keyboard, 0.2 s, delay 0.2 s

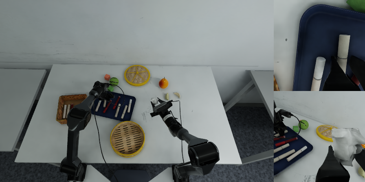R 129 862 478, -42 23 88, 87 -16 46, 43. L -217 1030 584, 0 99 14, 100 0 -5, 30. Camera 1045, 1 84 54, 100 -2 0

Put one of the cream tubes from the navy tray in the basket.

R> x5 L> r5 w1
